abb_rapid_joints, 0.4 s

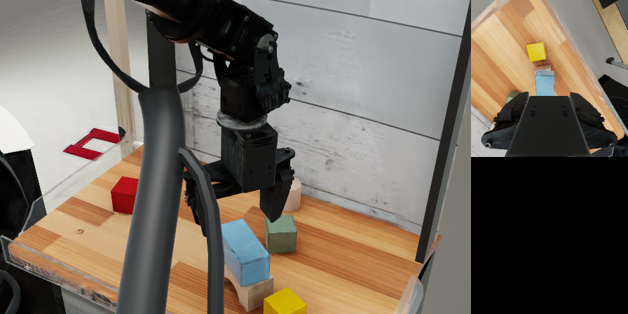R joints -11 0 36 2 56 113, 245 -52 97, -1 2 -100, -80 60 2, 55. Camera -136 -258 436, 74 40 -54, 48 -88 0
MoveAbsJ [-11.2,0.4,35.8,2.1,56.3,113.3], vmax, fine, tool0;
g_MoveTo 55.4;

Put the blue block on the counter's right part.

MoveAbsJ [-10.2,2.7,35.6,1.7,53.7,115.2], vmax, fine, tool0;
g_MoveTo 56.0;
